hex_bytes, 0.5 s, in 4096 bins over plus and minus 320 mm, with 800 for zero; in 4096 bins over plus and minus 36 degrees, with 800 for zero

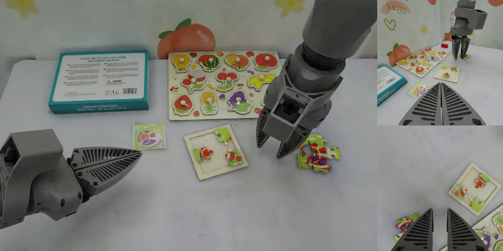R 181 543 302, -3 100 -4, -83 -1 56, 34. L -81 485 244, 72 48 51, 58 0 -82, 0. Camera 584, 2 84 54, 100 -3 0

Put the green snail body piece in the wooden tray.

7927677FB8367D563EB51800800800800800800FFF
